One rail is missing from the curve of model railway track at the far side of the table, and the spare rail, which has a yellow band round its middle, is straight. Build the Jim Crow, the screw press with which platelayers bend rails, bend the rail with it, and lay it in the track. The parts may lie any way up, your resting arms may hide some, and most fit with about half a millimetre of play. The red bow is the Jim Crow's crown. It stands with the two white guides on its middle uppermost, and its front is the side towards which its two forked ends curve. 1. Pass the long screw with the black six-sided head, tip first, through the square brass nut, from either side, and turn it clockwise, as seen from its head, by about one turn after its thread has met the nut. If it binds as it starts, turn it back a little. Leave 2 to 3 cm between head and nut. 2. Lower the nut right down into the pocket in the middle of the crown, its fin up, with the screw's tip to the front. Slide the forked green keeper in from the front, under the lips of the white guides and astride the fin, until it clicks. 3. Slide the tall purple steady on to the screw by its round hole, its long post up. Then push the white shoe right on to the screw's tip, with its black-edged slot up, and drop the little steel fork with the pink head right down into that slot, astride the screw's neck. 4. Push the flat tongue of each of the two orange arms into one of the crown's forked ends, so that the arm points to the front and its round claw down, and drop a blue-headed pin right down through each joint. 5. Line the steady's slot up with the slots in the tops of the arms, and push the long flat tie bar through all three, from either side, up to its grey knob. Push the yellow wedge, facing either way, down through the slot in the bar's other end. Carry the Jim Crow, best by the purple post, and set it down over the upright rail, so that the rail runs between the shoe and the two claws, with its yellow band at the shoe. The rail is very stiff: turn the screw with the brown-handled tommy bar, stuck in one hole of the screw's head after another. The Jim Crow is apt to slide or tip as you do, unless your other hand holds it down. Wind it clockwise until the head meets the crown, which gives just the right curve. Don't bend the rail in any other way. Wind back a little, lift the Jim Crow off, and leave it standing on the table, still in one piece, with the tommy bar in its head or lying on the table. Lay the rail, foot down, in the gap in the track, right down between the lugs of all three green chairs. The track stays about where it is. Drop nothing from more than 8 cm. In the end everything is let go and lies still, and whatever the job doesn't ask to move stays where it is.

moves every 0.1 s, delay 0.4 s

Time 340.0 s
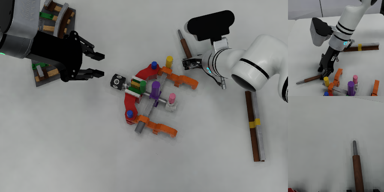C569 R531694350484586548596502529034e573593275 L480641320571570505499509400028e406552275

R500501500500500500476
R500501500500500500488
R500500500500500500489
R500500500500500500489
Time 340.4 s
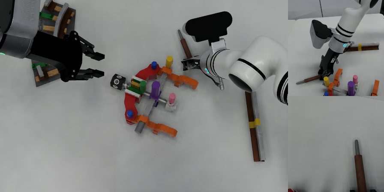C569 R531696350484586548596502529018e571594275 L480641320571570505499509400028e406552275

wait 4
R499485499500495500490
R498470498499490500490
R502466499500487500490
R503468499500485500490
R499470497500483501490
R499470497500484502490
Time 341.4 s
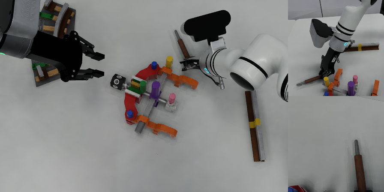C569 R529692349480587546594503535012e574592276 L480641320571570505499509400028e406552275

R498470496501484503490
R498472494501484502490
R498473492501484502490
R496472492502484503490
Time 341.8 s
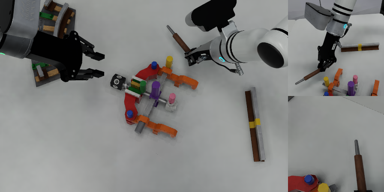C569 R527680347469587539582503558012e583584277 L480641320571570505499509400028e406552275

R494475489502484503490
R492478486502484503490
R488484482503483504490
R486489479503483504490
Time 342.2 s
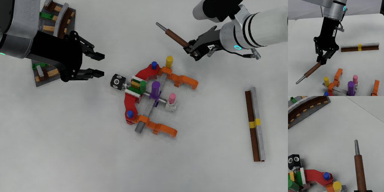C569 R525667345457584532563503577012e588579276 L480641320571570505499509400028e406552275

R484496476503484505490
R482499476504484505490
R490502484501492503490e502503497
R490500486501493503490
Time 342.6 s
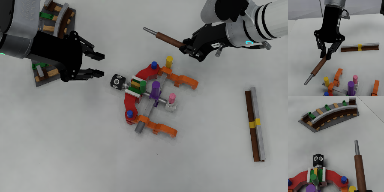C569 R521659340447581525544501590012e591578275 L480641320571570505499509400028e406552275

R489498487504490503490
R489500485503490504490
R494501490501495502490
R495501493501497502490
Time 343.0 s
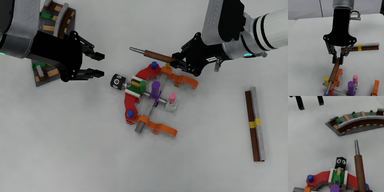C569 R515659331439577516525500597012e593581273 L480641320571570505499509400028e406552275

R494500493502495502490
R495501492501495502490
R495500494501496502490
R496500494501497502490
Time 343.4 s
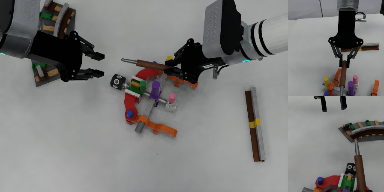C569 R511658326434574512512495599012e593583272 L480641320571570505499509400028e406552275

R496500494501497502490
R496500493501496502490
R496500495
R499501499
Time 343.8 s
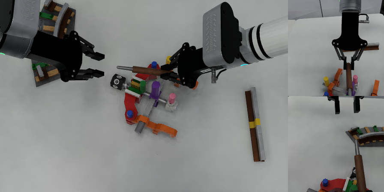C569 R509658323431572509505492600012e592585271 L480641320571570505499509400028e406552275

hold
hold
hold
hold
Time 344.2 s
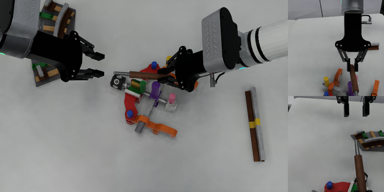C569 R507658321429571507501491600012e592586271 L480641320571570505499509400028e406552275

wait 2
L514508501
L527515502
L525513499
L522513499
L522515501
L522513499
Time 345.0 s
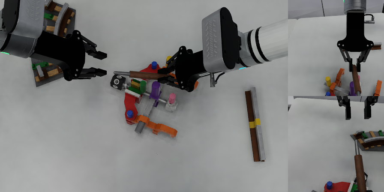C569 R507658321429570507501491600012e592586271 L483643321571571506500509400028e407553276

L517512499
L513512500
L511511498
L509508498
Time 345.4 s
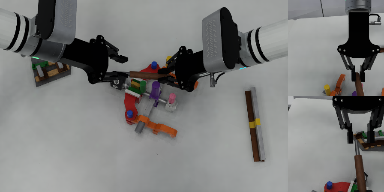C569 R507658321429570507501491600012e592586271 L492648322571570506499509400028e412557280

L507506499
L506505500
L506506499
L506506499
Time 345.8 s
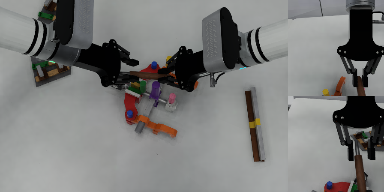C569 R507658321429570507501491600012e592586271 L496652322571570506499509400028e416561281

L505506499
L504505499
L503503498499501499473
L502501499499501499473
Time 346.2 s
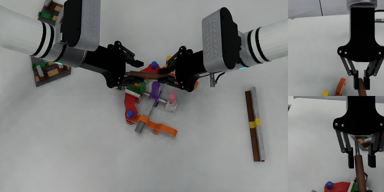C569 R507658321429570507501491600012e592586271 L498654322571570506499509400028e417562282

L501501499500500500486
L501501499500500500489
L501500499500500500489
L500500500500500500489
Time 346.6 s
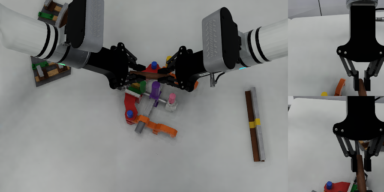C569 R507658321429570507501491600012e592586271 L500655322571570505499508400015e418564282

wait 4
R500500499500500500523
R500500499500500500523
R500500500501500500518
hold
hold
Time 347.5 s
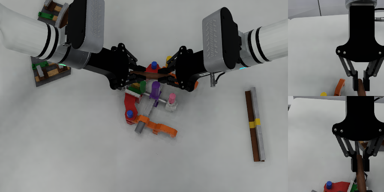C569 R508658321429570507501491600014e592586271 L500655322571570505498508400012e419564282

hold
hold
R504497500
R507493499
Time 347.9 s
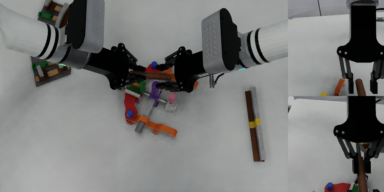C569 R507658321429570507501491600033e592586271 L500655322571570505498508400012e419564282

R516484499 L487500497500494500490
R523476498 L473500493500488500490
R524477499 L468500494500487500490
R514488499 L466500496501486499490
R504497500 L464500494501485499490
L467502493500487500490
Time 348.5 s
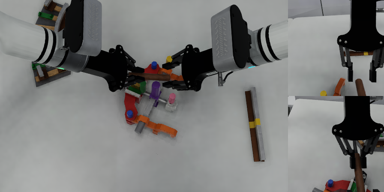C569 R510655320429570507501491600033e595584270 L499655321571570507501508400012e416563282

L467501494500487499490
L465500492500485498490
L467503492500487499490
L468509491500487498490
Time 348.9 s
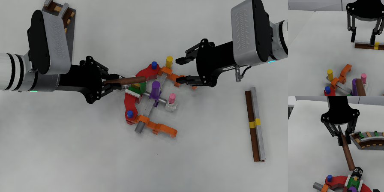C569 R517649320430571508501490600033e599581268 L485655318569569522522509403012e401561271

L467513491500485497490
L471515489499487498490
L478521490499488497490
L481527492500487495490
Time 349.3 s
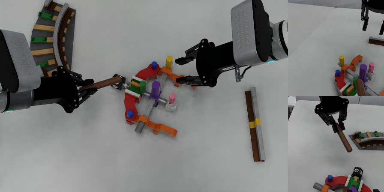C569 R516649320429570508501491600033e599581268 L473655316566566536540510409012e391563259

L484528491499488496490
L488530491500488495490
L490531495502486494490
L492530492499488495490
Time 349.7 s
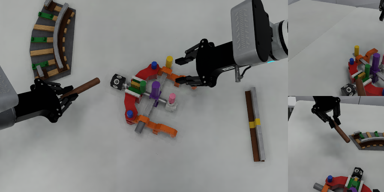C569 R516649320429570508501491600033e599581268 L462661314561563549556510418012e386573243

L495529492500488494490
L492529497502487494490
L494530492500489493490
L498523495501492494490
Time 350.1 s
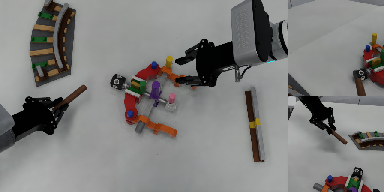C569 R516649320429570508501491600033e599581268 L456673312554559560570507429012e389590227

L500520497501493495490
L501517497501494496490
L501513498501496497490
L501510498500497497490
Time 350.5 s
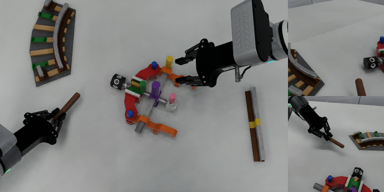C569 R516649320429570508501491600033e599581268 L452684311548554569581504441012e400603216

L501507499
L501506500
L502506501
L503505501
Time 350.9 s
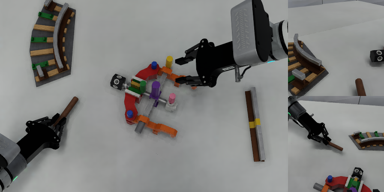C569 R516649320429570508501491600033e599581268 L451690310545551574585501448012e408609213

L502505501
L501505501
L502502501
L503500501
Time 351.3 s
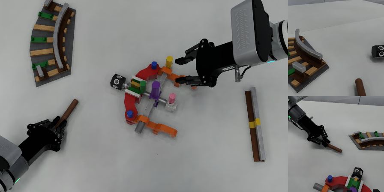C569 R516649320429570508501491600033e599581268 L450694310544551574586500449012e410611214

L502499501
hold
hold
R501503498497506496500 L501499500501500500514
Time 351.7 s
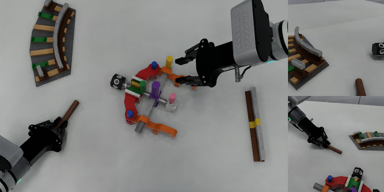C569 R516649320429570508501491600033e600581268 L450695310544551574586500449012e411612215

R502507496494512492500 L501499500501500500505
R504507497496512491500
R505506499498512491500
R505506498497513491500 L498500497
R504505498498513492500 L497498495
R503505499499513492500 L495495493500500500515
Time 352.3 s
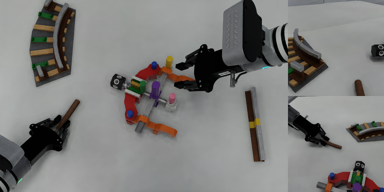C569 R516651319434574509511497599033e601579268 L451695310545550574586500448019e412612215

R503505498499512492500 L494494492500500500515
R500501501500505495500 L493495491500500501510
R499498502e496492504 L494495491
L494496492
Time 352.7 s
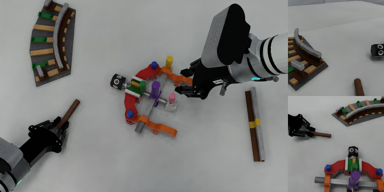C569 R519655317448584518535502594033e602570270 L450694309545550574586500449019e411611213

L495497493
L496496494
L497496495
L496497495
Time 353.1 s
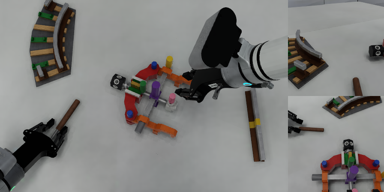C569 R519657316455587520542501591033e600566272 L448692306544550574586500449031e410609210

L497498495
L498498497
hold
hold
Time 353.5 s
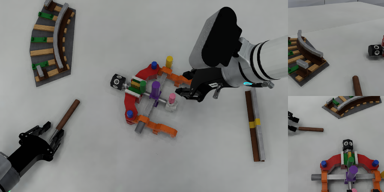C569 R519656316455587521542500591033e599566273 L447690303544550574586500449031e408608208

hold
hold
R490510504
R480521509
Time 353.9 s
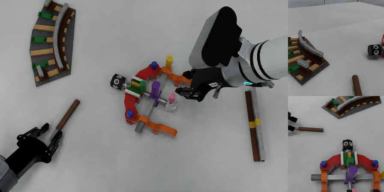C569 R519656317455587521542500591033e599566273 L446690303544550574586500449031e408607207

R481517506
R481516504501500501500
R483518507
R484518505
R487514504
R491513502
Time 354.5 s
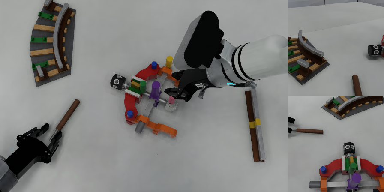C569 R513662319455587521542500591033e594571276 L446690302544550574586500449031e408607207

R493512502
R494510502
R496506502
R496505501
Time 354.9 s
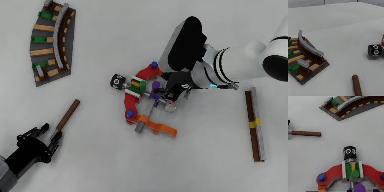C569 R508669321454586522542499591033e588576278 L446690302544550574586500449031e408607207

R497506502
R496507501
R497507502
R497505501
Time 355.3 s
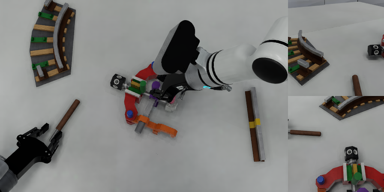C569 R506672322454586522542499591033e586578278 L446690302544550574586500449031e408607207

R498502500500500500467
R499501499500500500467
R500501500500500500479
R500500500500500500483
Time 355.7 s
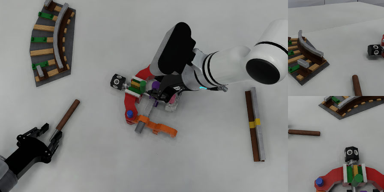C569 R505674323454586522542499591033e584580278 L446690302544550574586500449031e408607207

R500500500500500500483
R500501500500500500483
hold
hold
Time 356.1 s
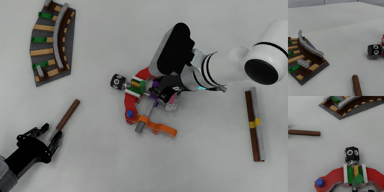C569 R505675323454586522542499591018e584580278 L446690302544550574586500449031e408607207

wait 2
R502489499 L515495498496501495500
R504477499500499500490 L529490496491502490500
R503476501 L524489499493502492500
R509479502501496501490 L521490500493502493500
R517484496501493501490 L528489497491502490500
R519489496500497501490 L523489500494502492500
R521492496500496501490 L522490500492502493500
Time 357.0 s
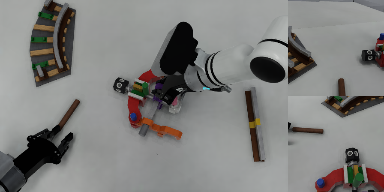C569 R507671321455587520541500591018e586578278 L454688301550551570584488448031e405605208

R522492494501494502490 L529489497489502491500
R520495495500497502490 L524488500493502493500
R522497494500496501490 L523490500493502494500
R523494494501494502490 L529489498489502492500
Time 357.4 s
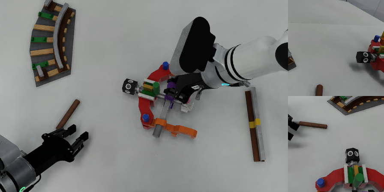C569 R513667319454587517535500594018e591574276 L463684300558551563581474447031e400603213

R520495496500496501490 L525488500492502493500
R522497495499497501490e512495491 L524489501492502494500
R523495493500494502490 L530489497489502493500
R521496496500497501490 L526488500492503494500
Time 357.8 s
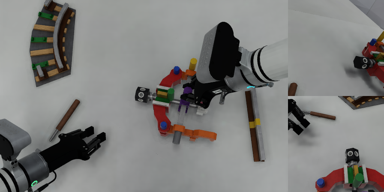C569 R522666315451587512523499597018e599574271 L476680297566553553575454452031e396600223

R522497495500497501490 L525489500492502494500
R522495493501494502490 L529488498489502493500
R521496495500497501490 L526488499491502494500
R522498493499496500490 L526488500491503495500
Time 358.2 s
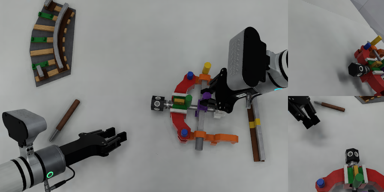C569 R532666312450587508515500599018e604573267 L487675296573552543568440457031e395597234

R522496493500494501490 L531488497488503494500
R519497495500496501490 L526488500492503495500
R513503497500498501490 L527489499491502496500
R508506498500498502490 L532488497487502495500
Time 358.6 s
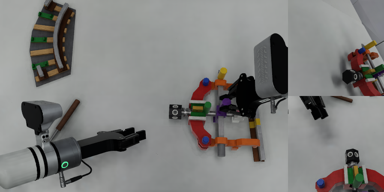C569 R541666309450587504508500600018e608573263 L497671295579551535561430464031e396596243

R505506498 L529488499491503495500
L528489499491503496500
R496497501 L528490496489503496500
R496496502 L528487497491503496500
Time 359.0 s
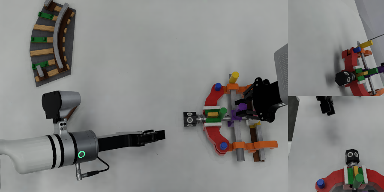C569 R550667306450587500499499600018e609574260 L509667293584550523554419477031e401592256

R497496502 L517493499495502498500
R496496502 L514494499496502498500
R496496502 L514495499494501498500
R497497502 L515494499495501498500
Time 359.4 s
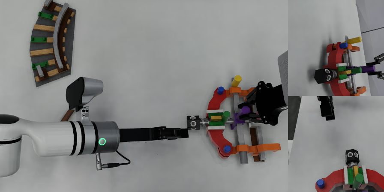C569 R552669305450586499499500600018e609576260 L520663292587547513548413489031e409589267

R499498501 L512495498496501499500
L510496498496501499500
L508497499497501499500
L508498500498501499500
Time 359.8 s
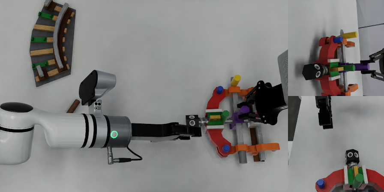C569 R551669305449586500499500600018e609576260 L525661292589546508546411494031e413588271

L508497499497501499500
L508497499497500499500
L506498500
L503499500
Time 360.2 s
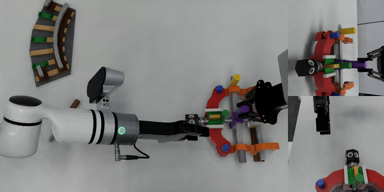C569 R551668305449586500499500600018e609576260 L529659291589545504545411498031e417586274

L502499501
L502499501e503497503
L502499501
hold
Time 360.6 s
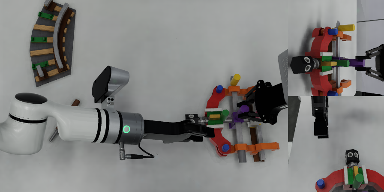C569 R551668305449586500499500600018e609576260 L531659290590544502544410500031e418586275

hold
hold
hold
hold
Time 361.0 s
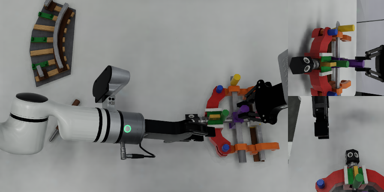C569 R551668305449586500499500600018e609575260 L531658291590544502544410501031e419586276

hold
hold
R498503501
R497505501
